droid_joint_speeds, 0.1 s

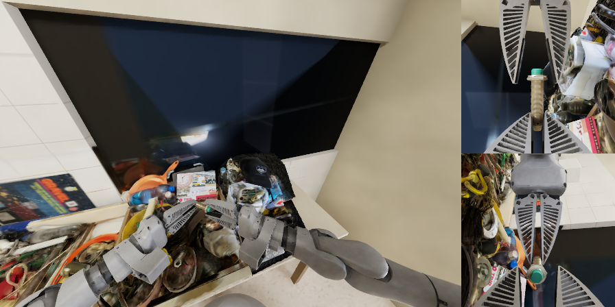R joints -64 -68 -32 -142 -46 5 -3, 350 98 316, 43 90 -7, 9 4 100, 46. L joints 110 20 -31 -138 53 -40 -1, 370 162 310, 81 -58 -9, -12 -1 -99, 13. Base. Camera 51 24 711, 86 0 -50, 0 -100 0

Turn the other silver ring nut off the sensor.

[-0.08, 0.07, 0.09, 0.04, 2.02, 0.09, 0.35, 0.60, 0.00, 0.00, 0.00, 0.00, 0.00, 0.00, 0.00, 1.00, 0.000, 0.000, 0.00]
